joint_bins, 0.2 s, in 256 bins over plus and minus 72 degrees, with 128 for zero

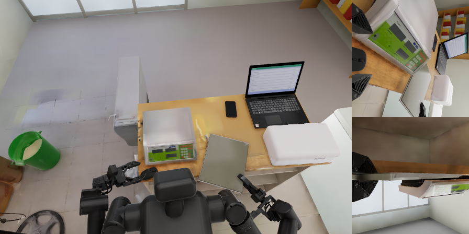R joints 53 -27 -46 -95 85 -63 -55, 196 -397 5, 84 54 0, 0 0 100, 9. L joints 36 23 37 -155 18 39 -73, 267 169 104, 37 -82 -43, -91 -41 0, 68. Camera -98 -18 1207, 53 -3 -85, -9 -100 -3

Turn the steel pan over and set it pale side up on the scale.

128 128 127 127 125 127 130 0 128 128 128 128 128 128 128 172
